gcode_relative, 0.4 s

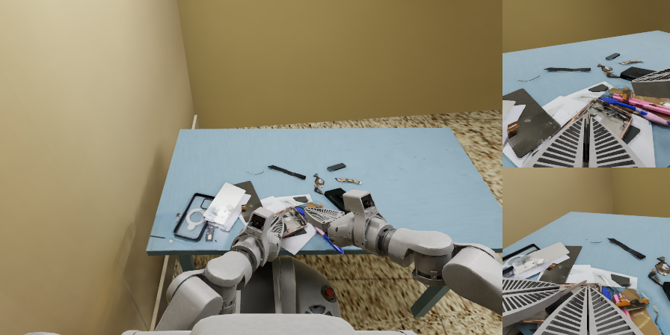R 476 -139 81, 68 54 -50, 54 -83 -15, 0. L 476 -57 42, 78 -39 -50, -45 -89 0, 4. Camera -58 16 795, 70 0 -71, 0 -100 0

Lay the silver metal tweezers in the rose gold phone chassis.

T2 G91 G1 X-0.7 Y0.1 Z-7.2 A0.0 B0.0 C0.0 S0.0
